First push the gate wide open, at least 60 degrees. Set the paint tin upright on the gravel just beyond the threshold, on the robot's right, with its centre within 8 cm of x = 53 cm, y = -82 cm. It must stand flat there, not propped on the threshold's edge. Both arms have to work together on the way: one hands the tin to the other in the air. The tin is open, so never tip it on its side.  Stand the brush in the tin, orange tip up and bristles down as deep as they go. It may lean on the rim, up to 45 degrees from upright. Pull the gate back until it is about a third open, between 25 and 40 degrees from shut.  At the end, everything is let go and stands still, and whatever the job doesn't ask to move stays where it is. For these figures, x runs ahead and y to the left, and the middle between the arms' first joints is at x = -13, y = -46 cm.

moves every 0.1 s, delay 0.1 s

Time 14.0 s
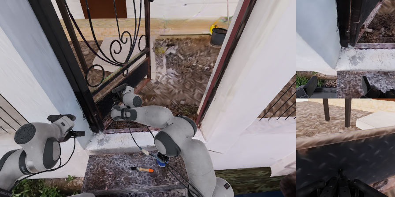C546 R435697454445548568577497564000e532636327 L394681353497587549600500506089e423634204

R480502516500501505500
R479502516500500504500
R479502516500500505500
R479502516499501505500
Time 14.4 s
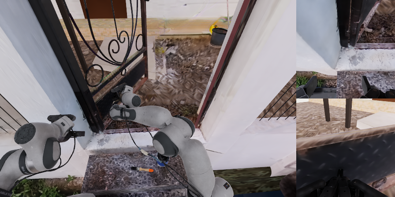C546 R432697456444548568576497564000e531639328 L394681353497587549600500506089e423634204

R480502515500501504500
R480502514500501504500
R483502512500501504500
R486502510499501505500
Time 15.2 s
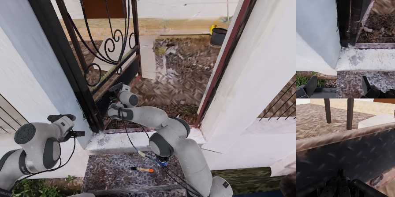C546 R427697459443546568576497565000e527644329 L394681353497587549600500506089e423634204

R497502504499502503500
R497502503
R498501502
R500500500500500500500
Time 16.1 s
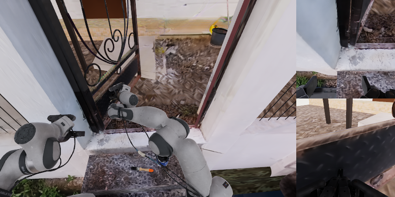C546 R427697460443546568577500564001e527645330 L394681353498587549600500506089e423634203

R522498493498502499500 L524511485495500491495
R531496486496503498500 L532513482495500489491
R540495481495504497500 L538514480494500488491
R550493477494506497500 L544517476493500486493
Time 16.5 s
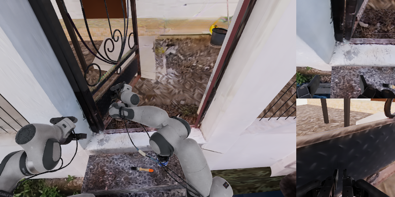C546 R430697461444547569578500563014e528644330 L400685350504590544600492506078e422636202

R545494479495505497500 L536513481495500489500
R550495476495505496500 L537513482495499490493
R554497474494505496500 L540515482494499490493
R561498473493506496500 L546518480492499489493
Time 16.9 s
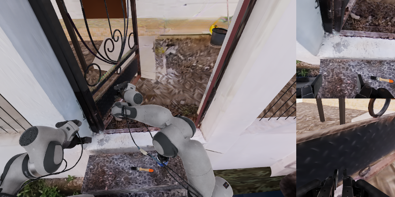C546 R438695460447549570580500560014e531638327 L408689345513591540598484506073e420638200

R553498475494505497500 L538514483493500491500
R555498473494505497509 L539514485493500492493
R556498471493505497509 L541515485493499492493
R561498470493506496507 L546518484492499491494
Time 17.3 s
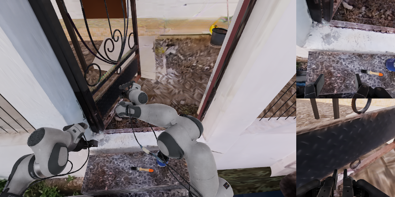C546 R451693457452552570583500556019e536630322 L420695341522592533597475507063e417639199

R552498472494505497500 L537515487493499493500
R553498471494505497505 L538516488492500494494e492494504
R553498469494505497505 L541517490491500495494e492488509
R558499469493506497505 L546520490490500495495
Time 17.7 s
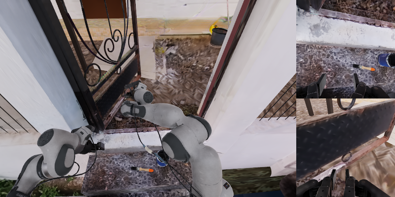C546 R463692455457556571585500552026e541624317 L430700338528592527595469509056e414639199

R550499471494505498500 L537516493491500496500
R550498470494505498504 L538517496491500496500
R552498469494505498500 L541518499491499497500
R557499468494506498500 L546521501491499497500
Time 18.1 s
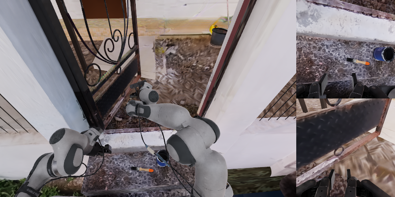C546 R475691452461559571588500548030e545619312 L440705335531593519594466511054e412635202

R548499470495504499500 L538517503492499498500
R549499469495504499500 L539517505492500499494e501464538
R551500468495504499500 L541517508491500500494e505461545
R557500468494505498500 L547519509490500501494
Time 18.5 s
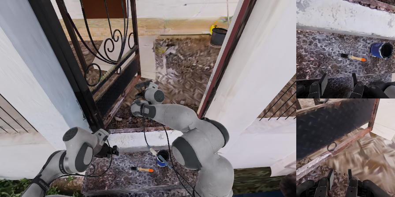C546 R486689449465561571590500544032e549615306 L451711334533594512593466513052e410628209

R549500471495504498500 L539515509492500501500
R550500469495504498508 L542516511491500501500
R550500468495504499508 L544517513491500502500
R553500466495505499506 L549520514490500502500
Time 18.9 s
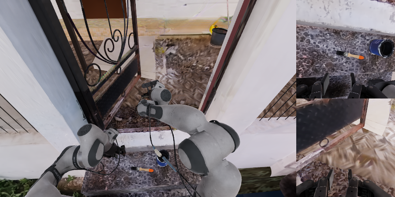C546 R499688447469564570592500540037e554612301 L460717336531595505594469514047e412619220

R544501469496504499500 L542516512492500502500
R546501468496504499500 L544518514492500502500
R548502467495504499500 L545518516491500503500
R554502467495504499500 L549520517491501504500
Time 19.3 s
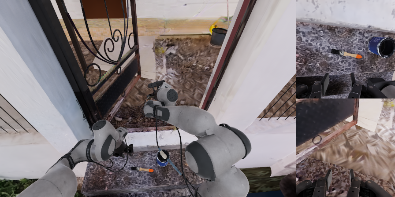C546 R510687444473566570593500536040e558610297 L470722338527596497595473515047e416612235

R546502469496503499500 L541517515492501503500
R547501469496503499504 L540519518492501504500
R547501468496503499500 L540520520492501505500
R552501467496504499500 L543522522492501506500
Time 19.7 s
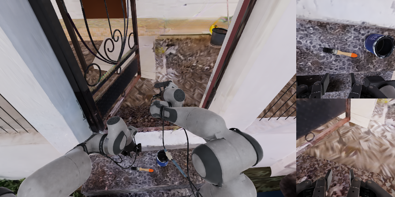C546 R522686441476567570595500532042e563608292 L481727340524596489596478515047e420608251

R543502469497503499500 L536518519493501505500
R544502468497503499500 L538519520493501505500
R545503467496503500500 L539520521492500505500
R550503466496504500500 L544522522492501505500
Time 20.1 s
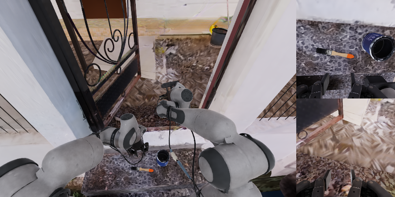C546 R534684439479569570596500529044e567607287 L491732343518597482598484514047e424607268

R542503469497502499500 L537518519493500504500
R543503469497502499500 L538519518492501504500
R542504468497501498500 L539519518491501505500
R544504468497501498500 L540518516491501506500
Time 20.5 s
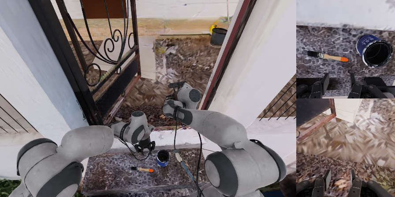C546 R546683436482570569597501524044e571606282 L500738348514596476598489514047e427610284

R540504469498501498500 L538516514491501505500
R535504470 L534515512492501505500
R528505471498500498500 L528512511493501504500
R524506473 L523510510494501504500
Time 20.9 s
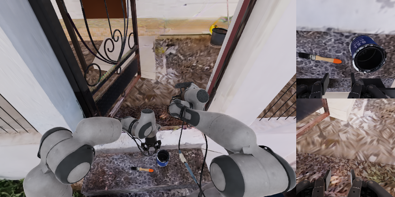C546 R556682433485570569598501520044e573606278 L510742351510595469599494513047e431615299

R520507475 L519507510495500504500
R517507476 L515506509497500504500
R516507477 L513505508497500504500
R515507477498499499500 L511504507498501504500
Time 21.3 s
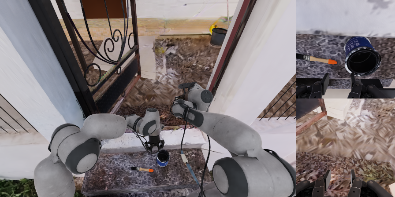C546 R561682432486571569598501519044e575606276 L515745353508593465599496512047e433620306

R514507477 L510504507498501504500
R514507477 L510504507498501503500
R511507478 L508503506498500503500
R508507479 L505502506499500503500
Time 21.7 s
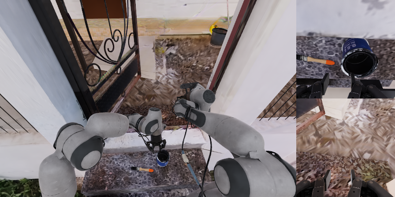C546 R564682431487571569598501518044e575606275 L517746353507593463599497512047e435622309

R506507479 L503500505
R504508480 L501499505
R504507482 L501499504
R502505486 L500499504
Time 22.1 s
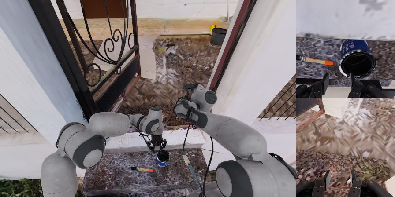C546 R566682428486572568598501519044e576606273 L518747354506592462599498512047e436624311

R501503491 L501499503
R500501497 L501500502
hold
R500501503
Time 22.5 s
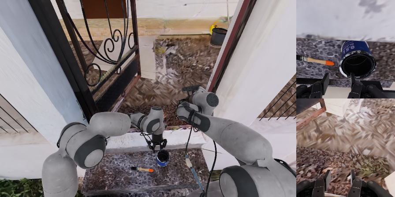C546 R566683425486572568598500520044e577606270 L519746355504593462599500512047e436624311

R500501504
R500501504
R500501504
R501501504
R500501504
R500501504
R500500503
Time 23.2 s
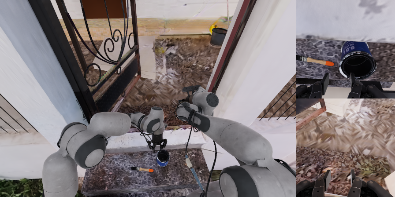C546 R566684425486572568598500520044e577606270 L519747355504593462599500512047e437625311

R500499503
R500498503
R500498502
hold
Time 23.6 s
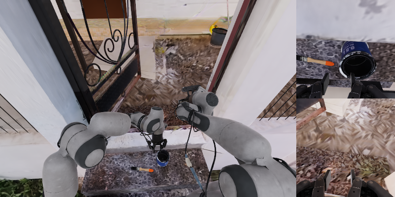C546 R566684425486572568598500520044e577606271 L519747355504593462599500512047e437625312

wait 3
L501511495
L502522491
L502523491
L504528491
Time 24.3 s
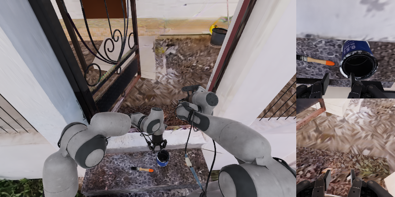C546 R566683426486572568598500520044e577606271 L518748353503592461599501511047e437625312

L504528493
L504527495
L504525496
L503521497
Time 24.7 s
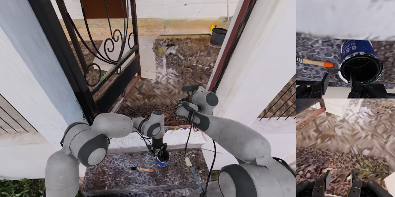C546 R566683426486572568598500520044e577606271 L519755350503592461599501511047e438627314

L503518498
L503516499
L503515500
L503515499
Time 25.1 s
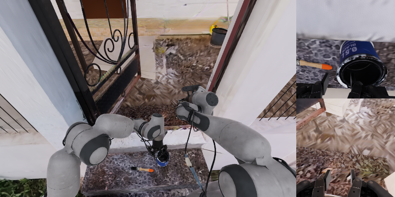C546 R566683426486572568598500520044e577606271 L519758349503592460599501510047e439628315

L503516499
L502514500
L502511501
L502508502
